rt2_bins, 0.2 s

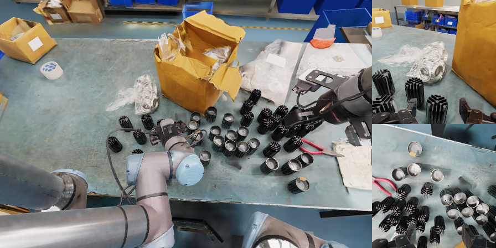R 344 -299 308, 26 6 -96, -21 98 0, 70. L 426 119 121, 75 38 -55, 45 -89 1, 66. Camera 72 -1 750, 50 4 -87, 5 -100 -2

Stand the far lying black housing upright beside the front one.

0 128 128 128 128 128 128 52 125 127 133 128 128 128 64
